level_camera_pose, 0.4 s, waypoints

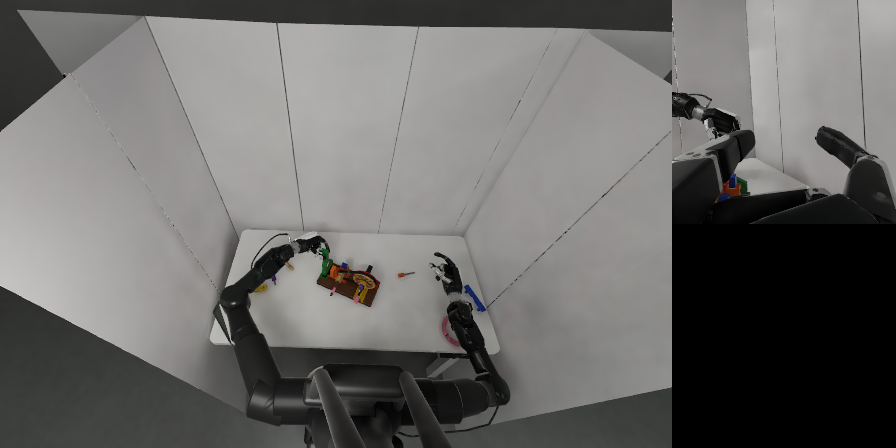R 405 947 606, -78 -34 52, 54 6 84, 46, tips -10 116 178, -8 184 179, -9 119 109, -35 125 113, -59 129 105. L -29 1023 676, 65 70 -30, 43 -1 90, 21, tips 7 128 179, 7 172 178, 12 121 112, 39 124 115, 64 129 106. Camera 1200, 1 77 64, 100 -1 0
R601737401422466552554506584046t500500500i500500500m500500500r500500500l500500500 L493756419565570470543499590021t500500500i500500500m500500500r500500500l500500500

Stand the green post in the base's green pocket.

R601737401422466552554506584052 L493758419565570470542499591000i500501500
